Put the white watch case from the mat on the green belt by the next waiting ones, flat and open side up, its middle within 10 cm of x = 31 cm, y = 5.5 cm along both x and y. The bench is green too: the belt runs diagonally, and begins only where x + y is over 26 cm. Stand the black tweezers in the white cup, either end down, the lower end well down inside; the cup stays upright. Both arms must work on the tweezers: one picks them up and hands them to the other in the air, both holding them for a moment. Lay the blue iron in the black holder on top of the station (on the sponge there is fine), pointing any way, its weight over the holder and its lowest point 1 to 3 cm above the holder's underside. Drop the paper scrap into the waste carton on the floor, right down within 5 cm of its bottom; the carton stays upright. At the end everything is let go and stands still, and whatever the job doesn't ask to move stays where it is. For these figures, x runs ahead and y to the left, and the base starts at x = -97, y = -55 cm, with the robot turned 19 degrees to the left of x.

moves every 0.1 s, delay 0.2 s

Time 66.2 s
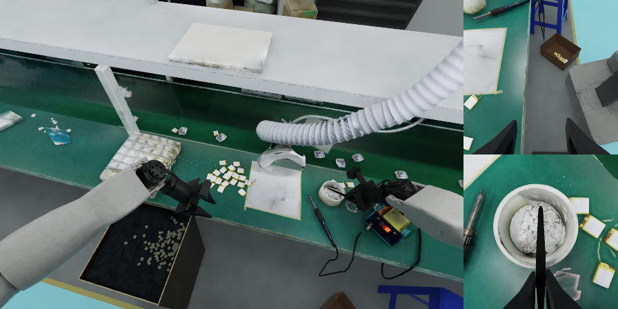C554 R611703348473588539582500558009e656605235 L488672321572567481474501403043e384618246 E500553

R498503498
R498502499
R498501499
R499501499
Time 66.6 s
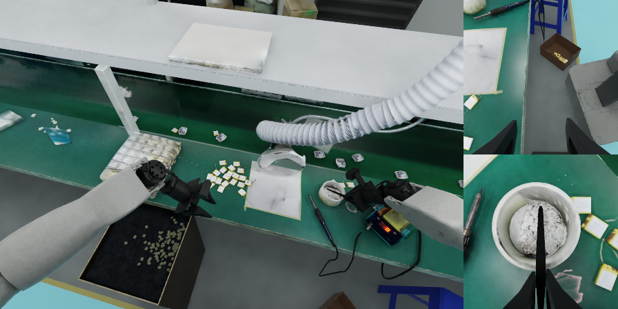C554 R610705347473588538582500558009e656606236 L488672321572567481474501403043e384618246 E500553

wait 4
R499500500500500500534
R500500500500500500533
R500500500500500500526
R500500500500500500507
hold
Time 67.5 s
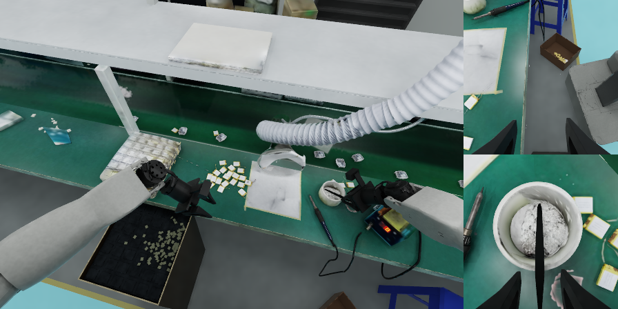C554 R610705347473588538582500558038e656606236 L488672321572567481474501403043e384618246 E500553

hold
hold
R501495498500501500500
R502489497501503500500
R503479493501507501500
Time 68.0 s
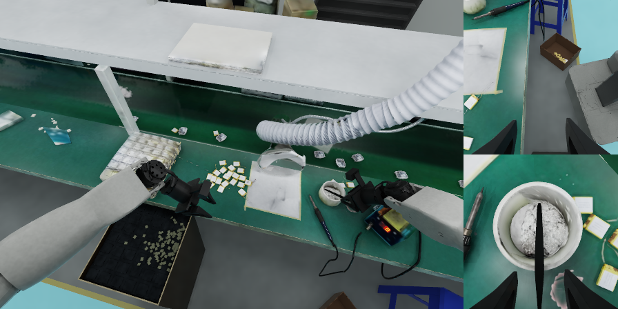C554 R610705347472588538582500558042e656605235 L488672321572567481474501403043e384618246 E500553

R508471490501510500500
R497479483501510500500
R483491478501510500500
R464502469501512501500
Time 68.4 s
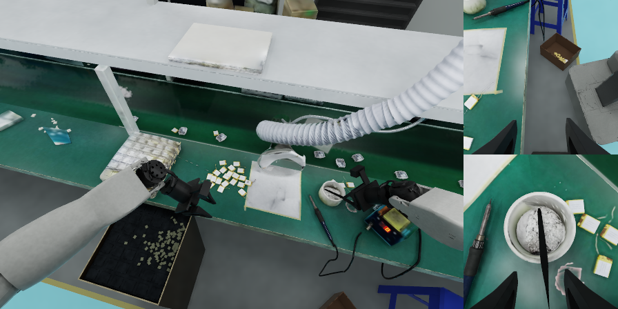C554 R610696346476587544587500549042e659603231 L488672321572567481474501403043e384618246 E500553

R450507462500513502500
R450510465501513503500
R455512471501512503500
R471519481501507502500
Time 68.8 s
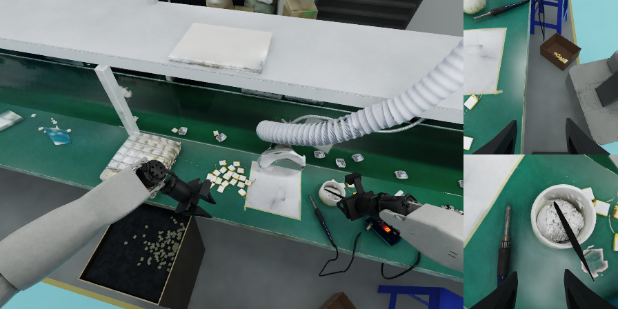C554 R598695336485585550595498531042e659605225 L488672321572567481474501403043e384618246 E500553

R483524490e486523492
R496520497e489516494
R501515499
R499508498
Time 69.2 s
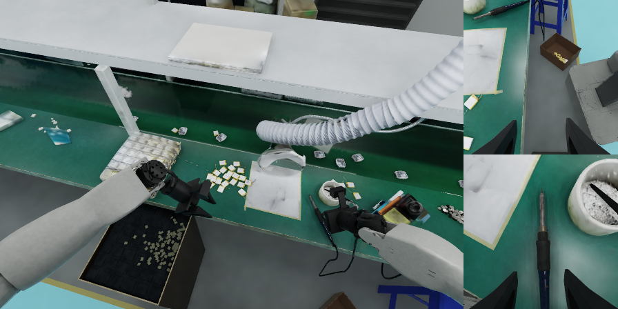C554 R587702330487584553597500523042e654613221 L488672321572567481474501403043e384618246 E500553

R501501501
R501499502
R501499502
R501499502
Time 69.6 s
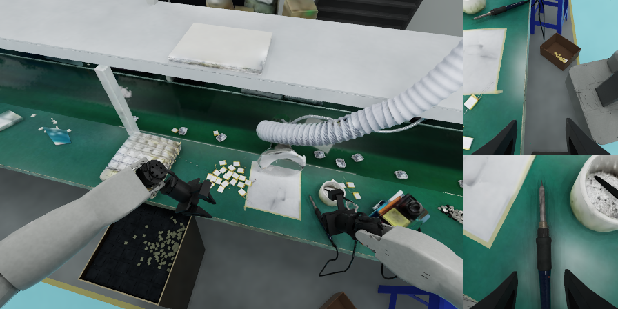C554 R587705329487584552597500523042e652615220 L488672321572567481474501403043e384618246 E500553

R501499502
hold
R502510502500499500500
R502519503
R503522503499499500500
R499515502
R499510503
R500509503
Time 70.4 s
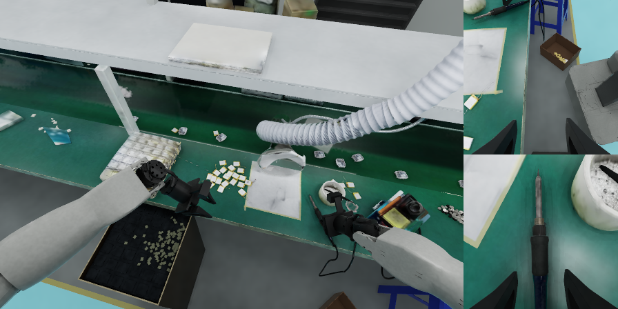C554 R588711329487585551597501524042e651617221 L488672321572567481474501403043e384618246 E500553

R500509503500499500500
R499508501
R499507501
R500507502
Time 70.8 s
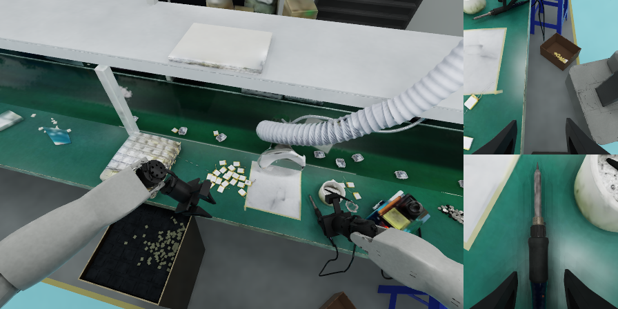C554 R588715330486585551597501525042e649619222 L488672321572567481474501403043e384618246 E500553

R500508501
R499506501
R499502501
hold
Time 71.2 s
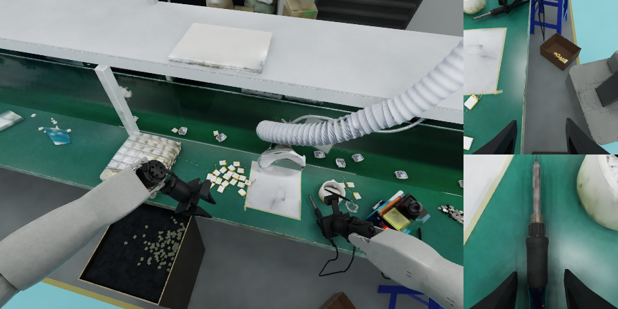C554 R589718330486585551597500525042e648620222 L488672321572567481474501403043e384618246 E500553

hold
hold
R499499501501500500466
R500499501501500500466
R500500499500500500480
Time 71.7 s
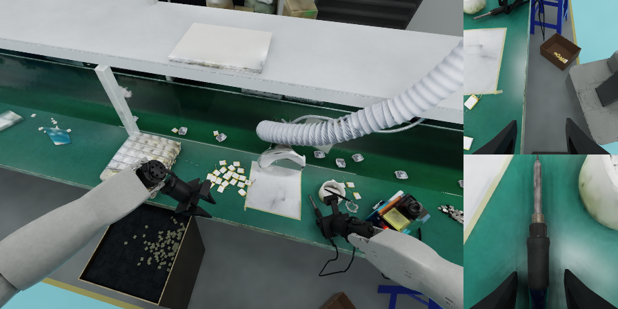C554 R588718330486585551597501525035e648621222 L488672321572567481474501403044e384618246 E500553

R500500499500500500490
R500500499500500500490
R501501499500500500490
R500496499
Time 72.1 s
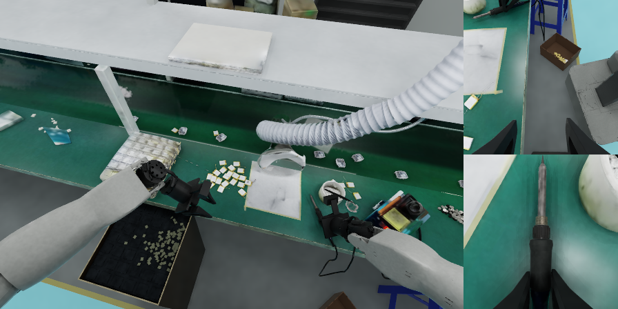C554 R588718331486584552597501525019e648621222 L488672321572567481474501403044e384618246 E500553

R500491499500499500490
R499477500500497500490
R501466500500497500490
R503450502502496500490
R504440504502495500490
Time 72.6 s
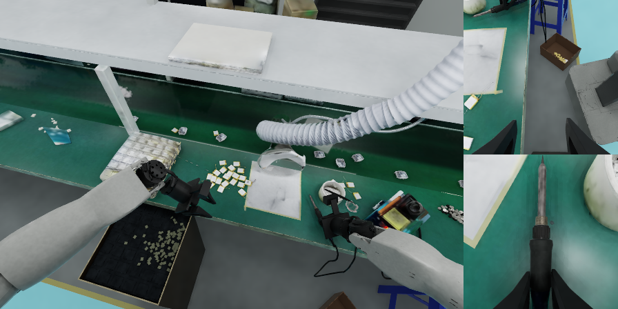C554 R587714329484585550596501528019e650618222 L488672321572567481474501403044e384618246 E500553

R510438499502494499490
R517440497502494499490e527458491
R528454491502494500490e527453487
R526477489501496499490
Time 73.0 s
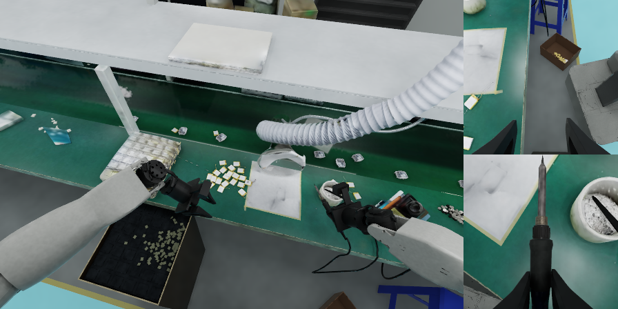C554 R588691330480584551594501534019e658606221 L488672321572567481474501403044e384618246 E500553

R530489483499496498490
R521490488499497500490
R530488487500496500490
R529491492
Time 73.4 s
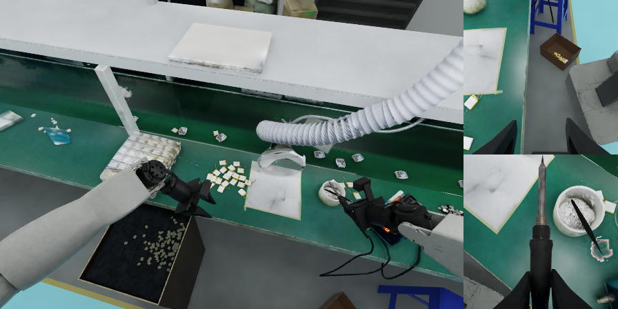C554 R597681325477583550591501540019e666591217 L488672321572567481474501403044e384618246 E500553

R539493487501497498490
R531494489501498499490
R541495486500497499490
R551495486501495499490
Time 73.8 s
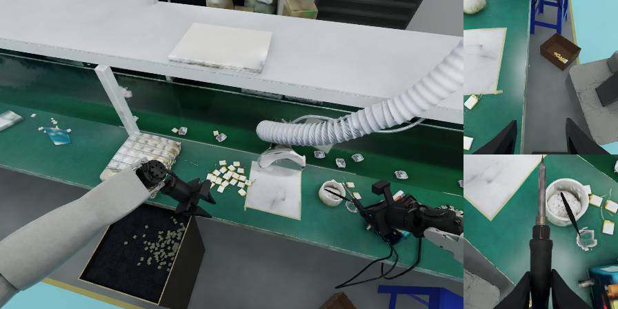C554 R607677321474582550590501544019e671578214 L488672321572567481474501403044e384618246 E500553

R556500494501497498490
R555506504500499497490
R536508510
R522508511
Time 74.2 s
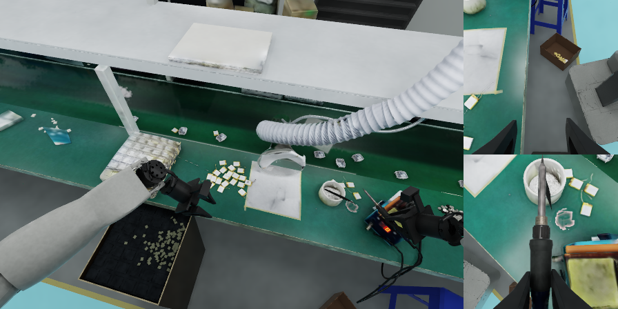C554 R626677317472582549587501549019e674564213 L488672321572567481474501403044e384618246 E500553

R512506511
R507503509
R503499506
R501497505
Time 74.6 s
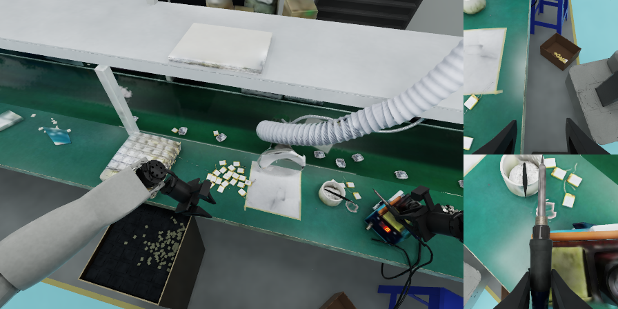C554 R635681319472583548587501549019e673566213 L488672321572567481474501403044e384618246 E500553

R499497504
R500497504
R499497504
R499497504
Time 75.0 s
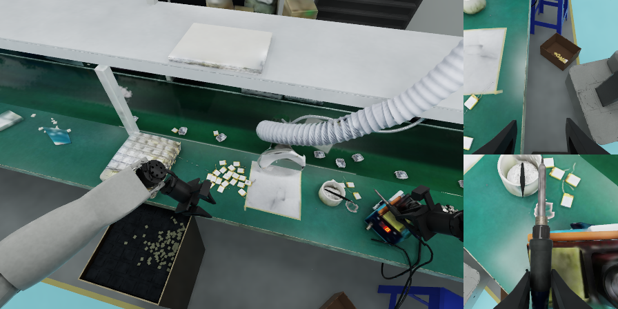C554 R635681320472583549587501549019e673567213 L488672321572567481474501403044e384618246 E500553

R500498503
hold
hold
hold
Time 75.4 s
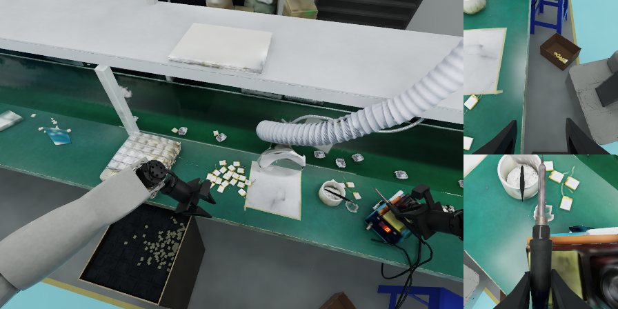C554 R635680321472582549587501549019e673567213 L488672321572567481474501403044e384618246 E500553

hold
R502506501
R504510503
R504512503
R502510502
R502508502
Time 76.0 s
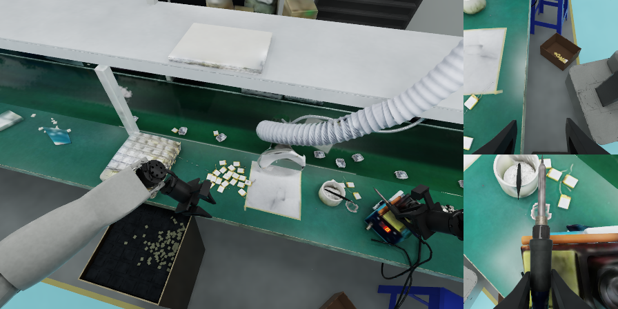C554 R636683321472582549587500549019e673569213 L488672321572567481474501403044e384618246 E500553

R503507502
R503507502
R503507501
R501505501
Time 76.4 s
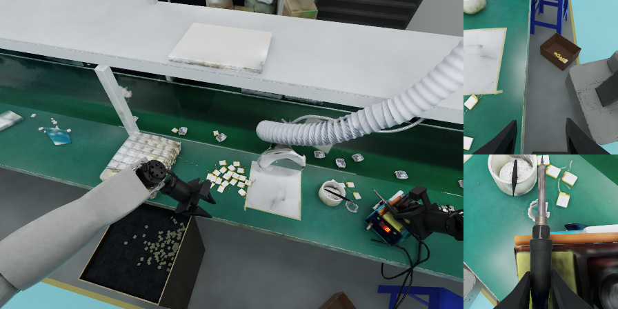C554 R638686322472582549587500549019e672573213 L488672321572567481474501403044e384618246 E500553

R500503500
hold
hold
hold
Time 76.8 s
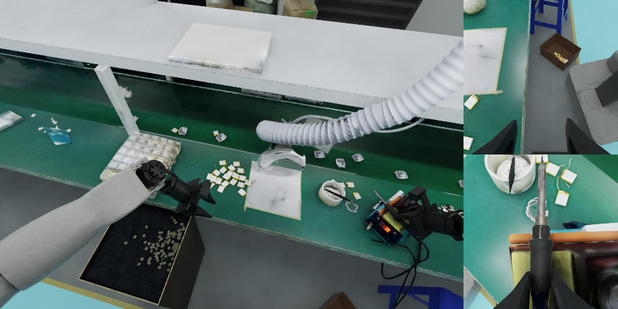C554 R638687323472582549587501549019e672574213 L488672321572567481474501403044e384618246 E500553

hold
hold
R500501500500501500516
R500500500500501500516
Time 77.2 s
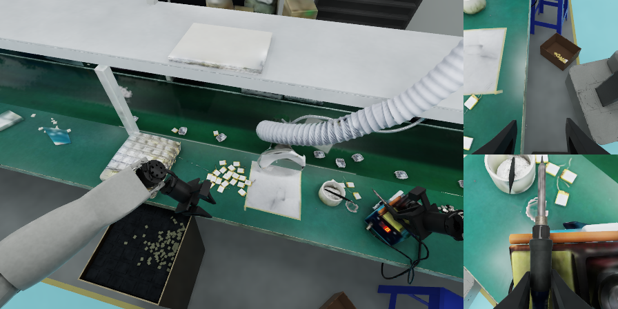C554 R638687323472582549587501549019e672574213 L488672321572567481474501403044e384618246 E500553

R499500500500500500512
hold
hold
hold
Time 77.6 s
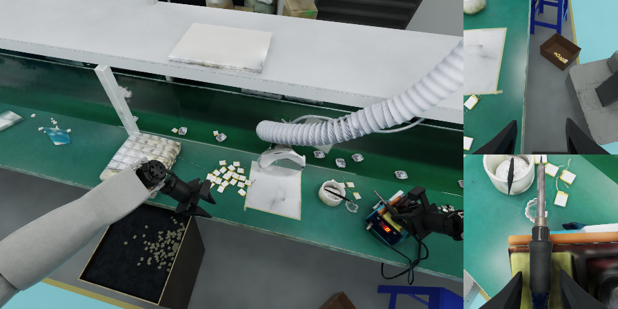C554 R638687323472582550587500549033e672574213 L488672321572567481474501403044e384618246 E500553

hold
R500495499501501500500
R499490499501502500500
R499476497503505501500
R499465495505508501500
R498464484505508501500
R500478484503505500500
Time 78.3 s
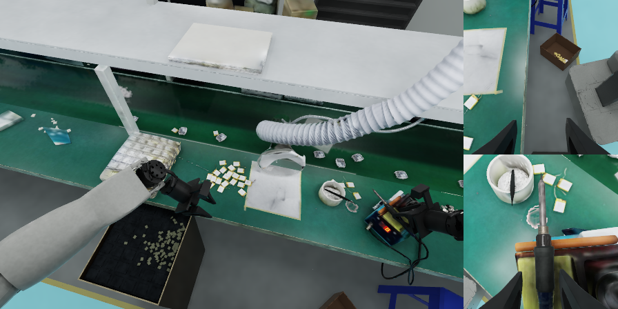C554 R636681323473580554590500544033e673569213 L488672321572567481474501403044e384618246 E500553

R499482476502506501500
R496483468504509501500
R491483456504508502500
R496487462504506501500
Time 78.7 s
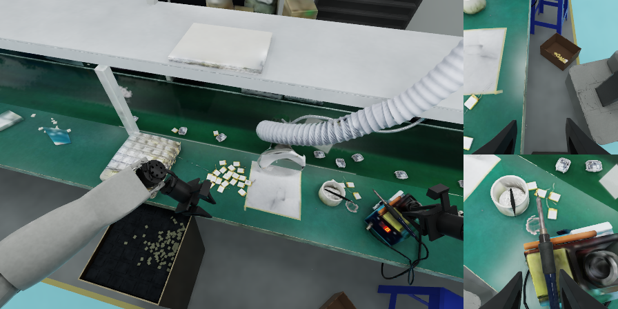C554 R635671317478575563594500533033e674553212 L488672321572567481474501403044e384618246 E500553

R497490470503505501500
R499493482502504500500
R497495488
R500498494
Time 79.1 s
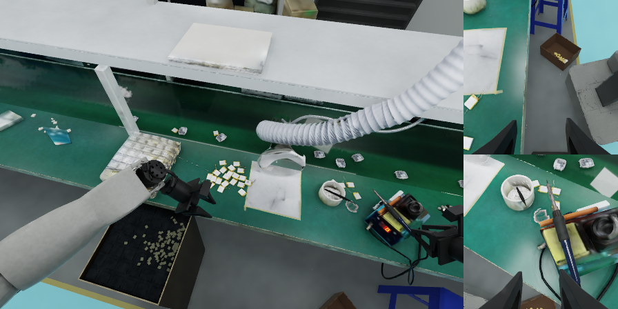C554 R633666304482571568597500525033e674540211 L488672321572567481474501403044e384618246 E500553

R502499497
R502501498
R501501498
hold
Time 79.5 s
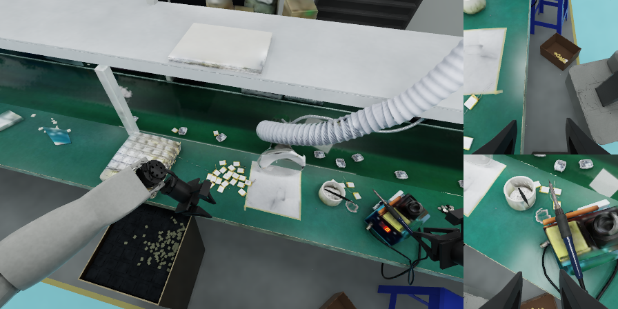C554 R632665302483570569597500524033e674537211 L488672321572567481474501403044e384618246 E500553

R501501498
hold
hold
hold
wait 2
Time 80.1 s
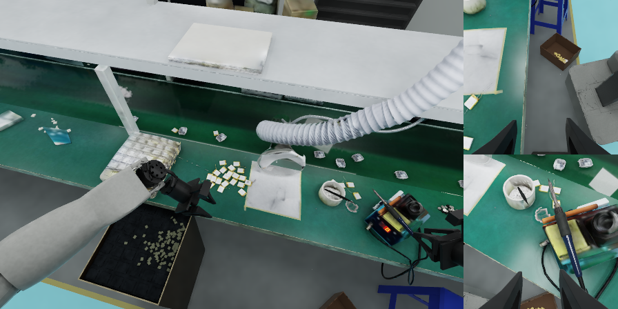C554 R632665302483570569597500524033e673537211 L488672321572567481474501403044e384618246 E500553

hold
hold
hold
hold
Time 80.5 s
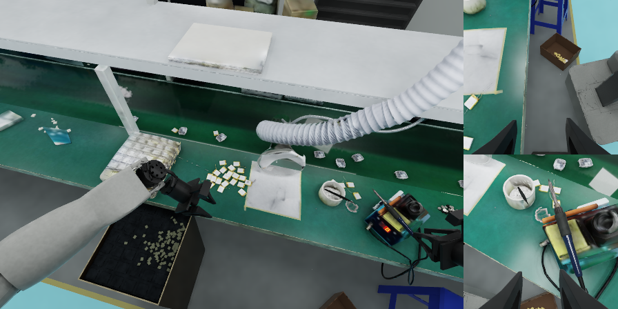C554 R632665302483570569597500524033e673537211 L488672321572567481474501403044e384618246 E500553

hold
hold
hold
hold
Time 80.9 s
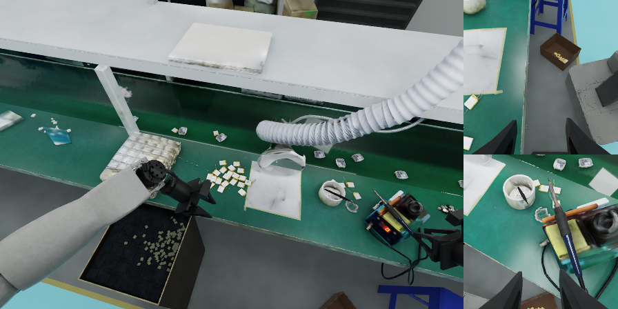C554 R632665302483570569597500524033e673537211 L488672321572567481474501403044e384618246 E500553

hold
hold
hold
hold
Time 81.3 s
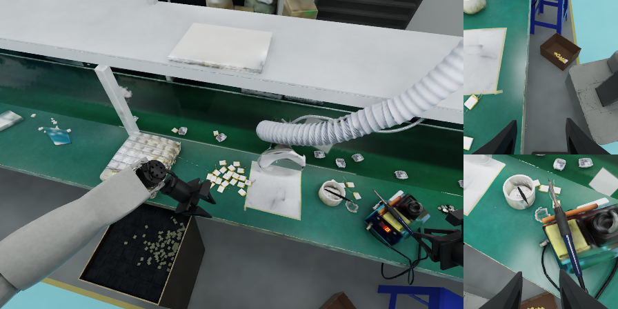C554 R632665302483570569597500524033e673537211 L488672321572567481474501403044e384618246 E500553

done
